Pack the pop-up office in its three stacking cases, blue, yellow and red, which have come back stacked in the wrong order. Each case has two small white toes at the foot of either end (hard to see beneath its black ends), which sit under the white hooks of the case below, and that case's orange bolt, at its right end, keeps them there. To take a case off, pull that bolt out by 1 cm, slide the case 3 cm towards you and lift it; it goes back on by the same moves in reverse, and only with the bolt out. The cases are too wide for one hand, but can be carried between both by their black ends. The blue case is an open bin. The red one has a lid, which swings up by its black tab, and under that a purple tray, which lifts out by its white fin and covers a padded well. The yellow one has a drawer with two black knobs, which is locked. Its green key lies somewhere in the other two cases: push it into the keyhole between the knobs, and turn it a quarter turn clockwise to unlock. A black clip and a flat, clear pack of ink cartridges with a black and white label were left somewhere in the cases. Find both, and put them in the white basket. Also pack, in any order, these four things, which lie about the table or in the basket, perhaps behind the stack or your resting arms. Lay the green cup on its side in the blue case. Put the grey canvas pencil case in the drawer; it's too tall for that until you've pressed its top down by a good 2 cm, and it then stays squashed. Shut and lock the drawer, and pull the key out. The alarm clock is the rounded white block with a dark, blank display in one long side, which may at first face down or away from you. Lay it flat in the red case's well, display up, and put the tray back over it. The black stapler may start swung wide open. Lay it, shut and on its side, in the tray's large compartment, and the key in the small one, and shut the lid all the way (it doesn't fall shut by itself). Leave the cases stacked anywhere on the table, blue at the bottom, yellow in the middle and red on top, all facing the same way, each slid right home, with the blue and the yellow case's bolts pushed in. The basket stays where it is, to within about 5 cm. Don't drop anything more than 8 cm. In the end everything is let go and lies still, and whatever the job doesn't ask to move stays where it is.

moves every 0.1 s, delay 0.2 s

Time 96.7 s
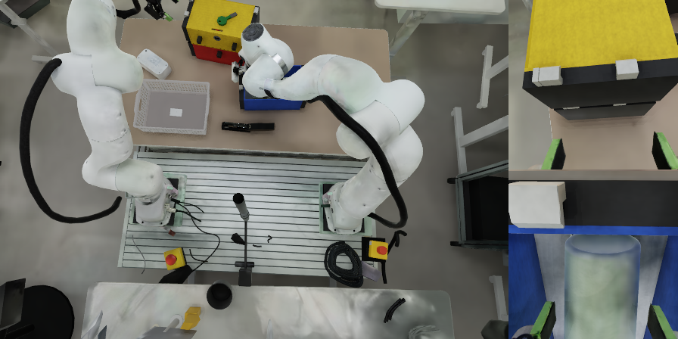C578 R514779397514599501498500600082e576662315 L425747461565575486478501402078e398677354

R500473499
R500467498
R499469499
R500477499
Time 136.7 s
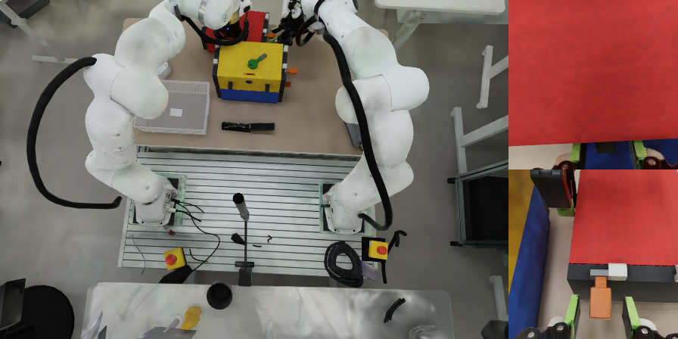C578 R518765448424564510513500599040e581670335 L478772439500600496599500488040e420672342

R500500499500500500464 L500501500500500500463
R500500499500500500474 L500500500500500500471
R500500500500500500481 L500500500500500500480
R500500500500500500481 L500500500500500500482
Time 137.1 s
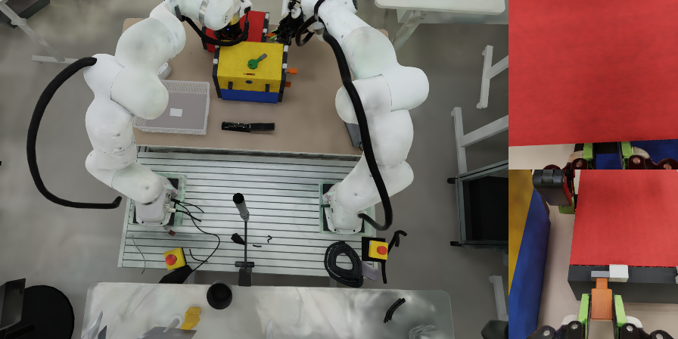C578 R518765448424564510513500599020e581670335 L478772439499600497599501488020e420672342

R500500500500500500481 L500500500500500500482
L500500500500500500482
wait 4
L500493501502500500490
L500487503505500500490
L501478505508500499490
L501476506509500499490
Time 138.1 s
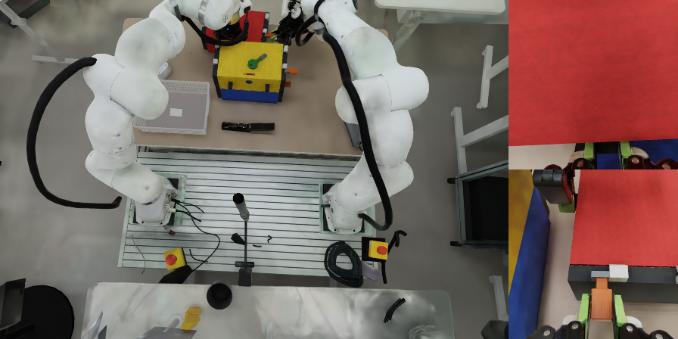C578 R518765448424564510513500599020e581670335 L478770440499600499599500487019e420671340

L501473509510500499490
L501471511511500500490
L501469516512500499490
L501470518512500499490
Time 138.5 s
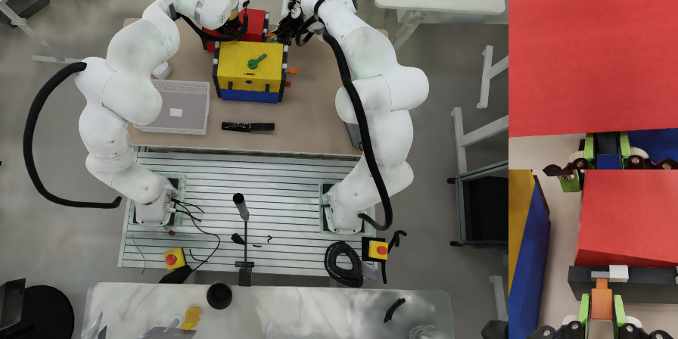C578 R518765448424564510513500599020e581670335 L479760443501599511599500487019e418667336

L501481512508500500490
L501482514509500500490
L501478520511500499490
L501478519510499499490
